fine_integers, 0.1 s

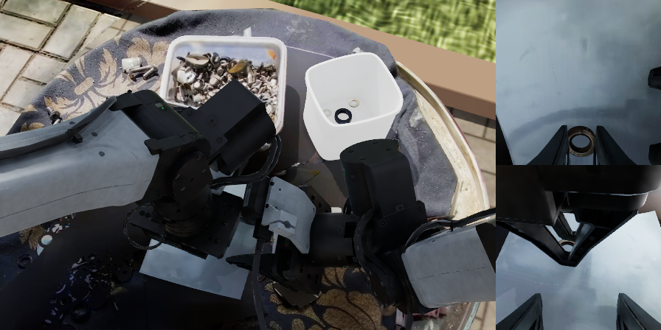R 319 -16 17, 14 88 -45, 99 -11 10, 49. L 320 38 20, 14 -1 -99, -30 -95 -3, 19. Camera 14 -54 699, 51 5 -86, 8 -100 -1
31943,-1571,1673,-16250,-15405,-10979,4929,32000,3796,1961,-30846,4798,-2241,1869

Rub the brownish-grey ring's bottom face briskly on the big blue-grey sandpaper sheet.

31130,-2150,-1134,-17079,-15478,-10158,4994,34186,7751,1597,-30876,3133,-1990,1333
